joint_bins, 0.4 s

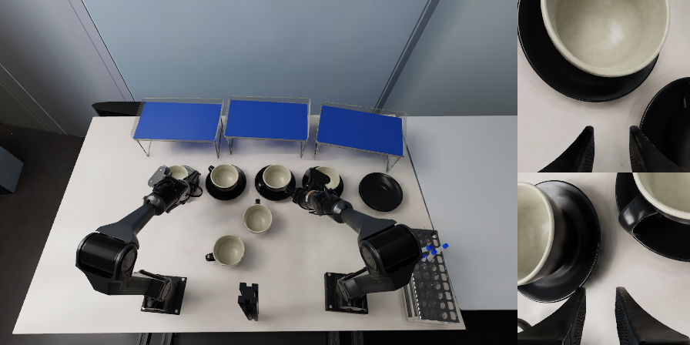R joints 31 88 -35 1 12 44, 300 -157 82, 49 21 -85, -30 -87 -39, 23. L joints -12 85 -45 20 30 -86, 312 232 98, 43 -2 -90, 70 -63 34, 23. Camera -129 -18 986, 50 0 -86, 0 -100 0

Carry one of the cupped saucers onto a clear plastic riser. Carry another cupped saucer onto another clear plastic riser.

137 130 146 141 91 166 56 163 107 171 118 82 119 57
